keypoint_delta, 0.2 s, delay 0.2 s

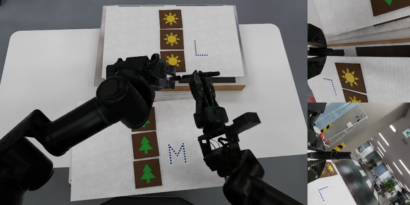R 138 635 334, -19 1 98, 82 56 15, 15. L 73 712 360, 47 83 31, 1 -36 93, 16. Camera 867, 1 93 36, 100 -1 0

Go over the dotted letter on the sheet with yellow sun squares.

R497502503508515502484498497 L500500500501505485501493515
